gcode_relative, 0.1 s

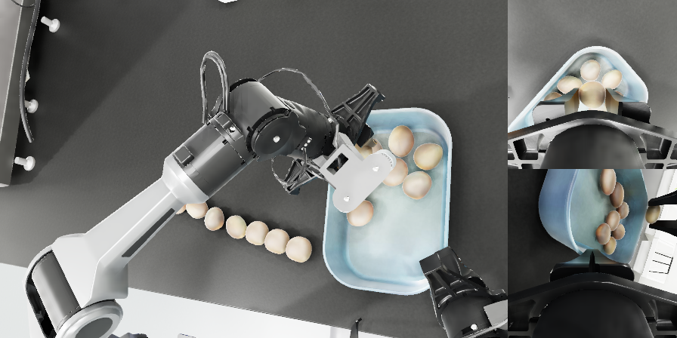R 206 -106 70, 71 41 -57, 48 31 82, 0. L 338 10 91, 12 -10 -99, 69 -70 15, 35. Camera 172 -218 693, 19 53 -83, 12 -85 -52

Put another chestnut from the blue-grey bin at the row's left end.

T2 G91 G1 X-1.8 Y14.5 Z0.0 A0.3 B0.4 C1.5 S17.0
